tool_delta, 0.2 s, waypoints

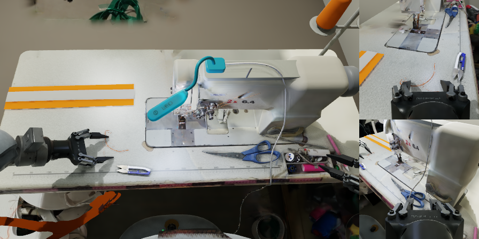R 394 588 162, -56 62 56, 71 0 70, 36. L -183 748 243, 75 61 26, 32 1 -95, 68. Camera 756, 4 91 41, 100 -5 0

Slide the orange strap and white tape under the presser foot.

R500500500500500500501 L502501497500500499501
